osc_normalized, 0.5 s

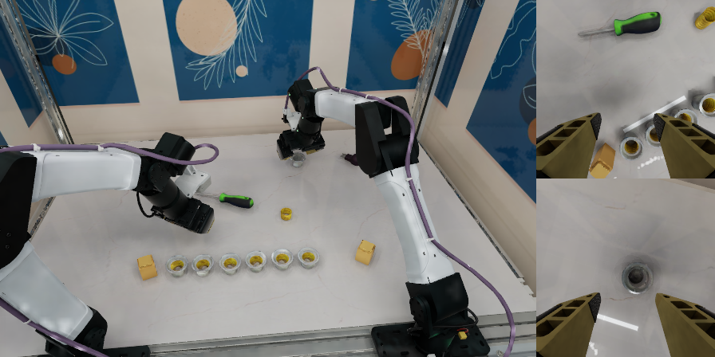R 550 -141 59, 40 12 -91, 29 -96 0, 67. L 282 143 85, 36 -20 -91, -50 -87 0, 68. Camera -297 19 676, 77 -7 -64, -9 -100 0

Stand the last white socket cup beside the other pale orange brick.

[0.068, -0.005, -0.038, -0.001, 0.003, -0.014, -0.46, 0.000, 0.000, 0.000, 0.000, 0.000, 0.000, -0.47]
